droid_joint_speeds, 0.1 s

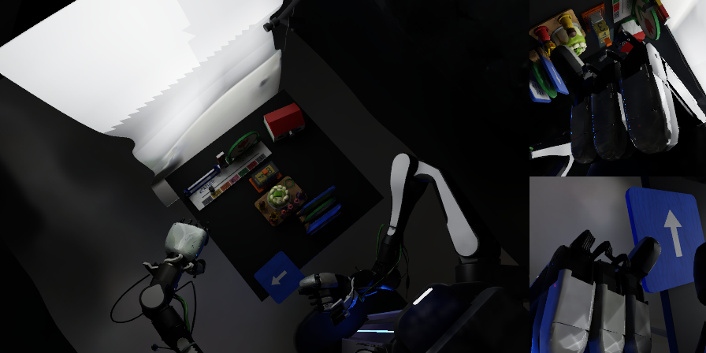R joints -48 -103 33 97 58 23, 189 131 57, 93 34 -16, 27 -33 91, 27, tips 40 98 67, 43 45 73, 23 74 5, 38 72 -9, 49 71 -26. L joints 11 -46 90 103 -58 -30, 439 272 161, -48 -39 -79, 63 -78 1, 36, tips 34 -103 75, 34 -41 77, 17 -76 7, 31 -76 -4, 42 -79 -24. Camera 215 248 1392, 21 -19 -96, -68 -74 0

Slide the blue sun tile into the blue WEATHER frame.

[-0.06, -0.51, 0.40, 0.01, 0.65, -0.45, 0.66, 0.000, 0.000, 0.000, 0.000, 0.000, 0.000, 0.000, 0.000, 0.000, 0.000, 0.000, 0.000, 0.000, 0.000, 0.000, 0.00, 0.00, 0.00, 0.00, 0.00, 0.00, 0.57, 0.000, 0.000, 0.000, 0.000, 0.000, 0.000, 0.000, 0.000, 0.000, 0.000, 0.000, 0.000, 0.000, 0.000, 0.000]
